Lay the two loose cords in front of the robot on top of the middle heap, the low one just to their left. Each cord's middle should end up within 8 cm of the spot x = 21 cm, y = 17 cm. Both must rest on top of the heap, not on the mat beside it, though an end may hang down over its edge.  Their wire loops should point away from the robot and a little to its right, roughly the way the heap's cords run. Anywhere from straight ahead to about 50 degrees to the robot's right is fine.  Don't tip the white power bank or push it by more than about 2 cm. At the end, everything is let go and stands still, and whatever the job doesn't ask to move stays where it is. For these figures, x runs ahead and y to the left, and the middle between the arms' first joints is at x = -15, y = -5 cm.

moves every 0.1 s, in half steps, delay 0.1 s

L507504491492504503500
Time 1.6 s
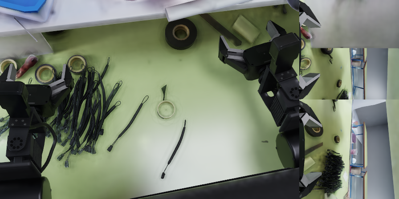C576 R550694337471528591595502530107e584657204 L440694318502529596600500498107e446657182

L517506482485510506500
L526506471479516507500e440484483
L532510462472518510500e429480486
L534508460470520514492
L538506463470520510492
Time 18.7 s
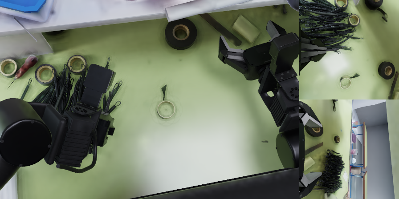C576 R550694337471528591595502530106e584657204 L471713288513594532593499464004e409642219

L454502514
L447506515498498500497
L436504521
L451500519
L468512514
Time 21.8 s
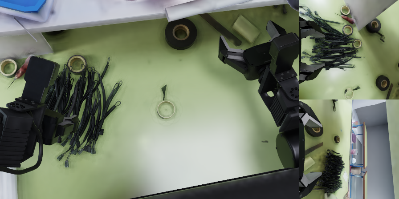C576 R550694337471528591595502530106e584657204 L450700287512594532594499466069e395628213

hold
hold
hold
hold
hold
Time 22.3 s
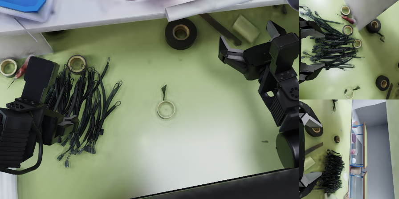C576 R550694337471528591595502530106e584657204 L450700287512594532594499467069e395628212

hold
hold
hold
hold
hold
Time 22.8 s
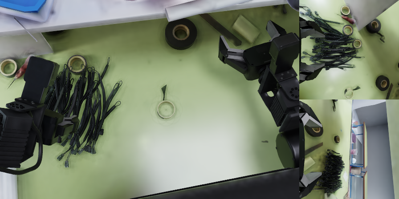C576 R550694337471528591595502530106e584657204 L450700287512594532594499467069e395628212

done
